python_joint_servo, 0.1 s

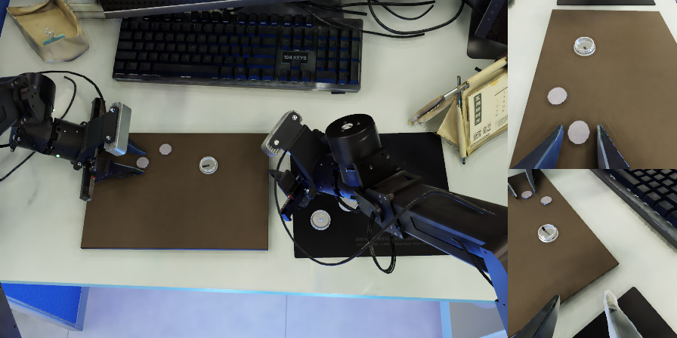R joints 30 108 54 13 -20 -19, 373 -21 51, 43 65 -63, 83 -55 0, 42. L joints 7 128 83 -54 52 100, 384 218 23, 0 -80 -60, -100 -1 2, 32. Camera 23 -9 861, 38 4 -92, 3 -100 -3
right.servo_j([0.522, 1.890, 0.949, 0.233, -0.342, -0.332])
right.gripper.move(0.042)
left.servo_j([0.127, 2.227, 1.454, -0.944, 0.907, 1.754])
left.gripper.move(0.032)

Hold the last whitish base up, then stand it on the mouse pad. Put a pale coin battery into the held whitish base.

right.servo_j([0.571, 1.979, 1.082, 0.166, -0.396, -0.378])
left.servo_j([0.127, 2.228, 1.455, -0.945, 0.894, 1.753])
